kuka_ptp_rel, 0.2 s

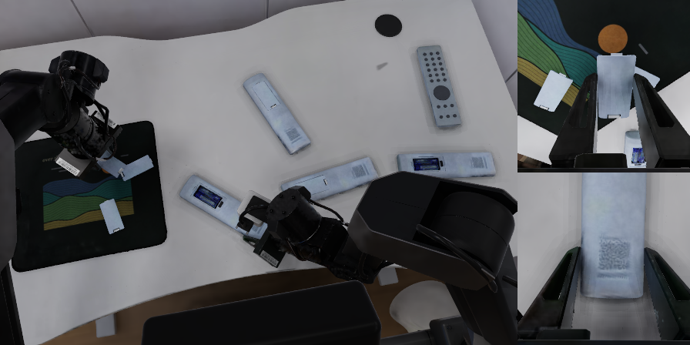R joints 49 125 -33 -47 -3 -5, 259 -21 13, 40 51 -76, 78 -63 -1, 49. L joints -15 132 -103 51 5 -64, 410 231 68, 7 5 -100, 75 -66 2, 27. Camera 102 -1 778, 32 -5 -95, -15 -99 0

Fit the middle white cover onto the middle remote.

R: GRIP(34.8)
L: PTP_REL {A1 -2.19, A2 0.49, A3 -0.86, A4 1.37, A5 0.02, A6 -2.57}
L: GRIP(19.8)
